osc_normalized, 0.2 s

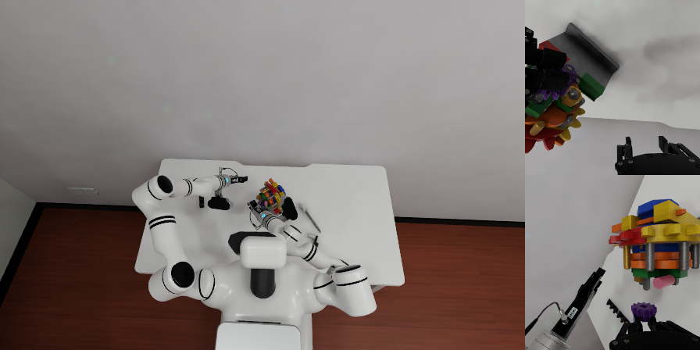R 373 69 199, 63 45 -64, -52 -37 -77, 15. L 519 124 175, 55 -36 -75, 23 93 -28, 46. Camera -157 -18 1373, 50 3 -87, 4 -100 -2

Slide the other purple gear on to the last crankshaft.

[0.021, -0.035, -0.005, -0.002, 0.007, -0.028, 1.00, 0.000, 0.000, 0.000, 0.000, 0.000, 0.000, -0.48]
